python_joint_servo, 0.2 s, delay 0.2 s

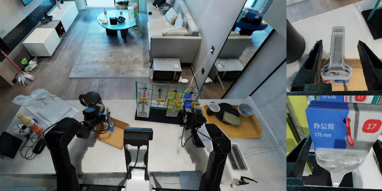R joints 4 106 -33 -80 -7 0, 484 -317 268, 98 -5 -18, -5 -100 0, 83. L joints -7 101 -37 -53 -8 8, 457 253 213, 84 -27 -47, -30 -95 0, 47. Camera -43 -19 1051, 62 2 -79, 6 -100 1
right.servo_j([0.072, 1.848, -0.580, -1.402, -0.123, 0.002])
right.gripper.move(0.083)
left.servo_j([-0.122, 1.762, -0.641, -0.919, -0.139, 0.139])
left.gripper.move(0.047)

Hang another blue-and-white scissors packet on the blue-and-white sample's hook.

right.gripper.move(0.101)
left.servo_j([-0.123, 1.762, -0.643, -0.919, -0.138, 0.138])
left.gripper.move(0.000)
